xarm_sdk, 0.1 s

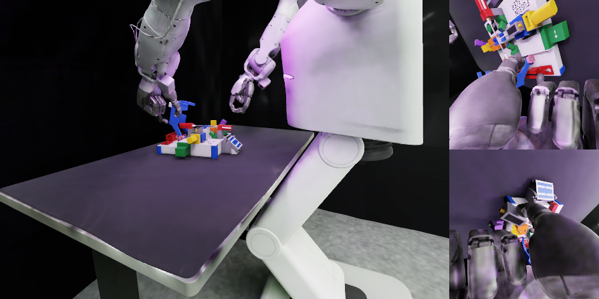R 394 -140 146, -22 27 -94, -94 21 28, 16, tips -36 -83 196, -33 -105 195, -18 -75 99, 1 -78 90, 19 -87 80. L 514 168 141, -28 -49 -83, 83 32 -47, 35, tips -46 74 198, -44 118 199, -17 75 101, 3 76 93, 21 82 84. Camera -30 775 243, 47 -85 -26, -88 -48 0
right.set_servo_cartesian([394.5, -139.8, 146.5, 163.7, 11.9, -106.0])
right.set_gripper_position(143)
right.move_thumb(-36.0, -83.0, 195.7)
right.move_index(-33.5, -104.6, 194.7)
right.move_middle(-17.5, -74.6, 98.9)
right.move_ring(1.1, -78.3, 90.5)
right.move_little(19.4, -86.6, 80.0)
left.set_servo_cartesian([513.7, 167.8, 141.3, -150.6, 18.4, 121.0])
left.set_gripper_position(315)
left.move_thumb(-46.0, 74.1, 197.8)
left.move_index(-43.8, 118.4, 198.6)
left.move_middle(-16.6, 74.8, 100.8)
left.move_ring(2.7, 75.8, 92.7)
left.move_little(20.6, 82.5, 84.2)

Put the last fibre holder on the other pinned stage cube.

right.set_servo_cartesian([389.8, -102.8, 177.2, 167.6, 11.2, -93.8])
right.set_gripper_position(0)
right.move_thumb(-36.2, -82.5, 196.0)
right.move_index(-33.4, -104.4, 194.7)
left.set_servo_cartesian([513.8, 167.8, 141.3, -150.6, 18.3, 121.0])
left.set_gripper_position(326)
left.move_thumb(-46.0, 74.9, 197.5)
left.move_index(-43.5, 117.6, 198.4)
left.move_ring(2.8, 75.7, 92.8)
